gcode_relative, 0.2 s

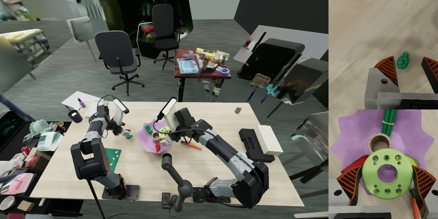R 264 -4 213, 32 55 -77, 87 -49 1, 91. L 355 282 120, 41 -30 -86, -73 -68 -11, 52. Camera -130 -7 877, 66 3 -75, 3 -100 -1

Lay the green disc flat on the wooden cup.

T1 G91 G1 X-2.6 Y1.5 Z-6.2 A-0.2 B0.3 C0.1 S85.9
T2 G91 G1 X-0.2 Y1.0 Z-10.0 A1.0 B0.0 C-4.3 S52.6
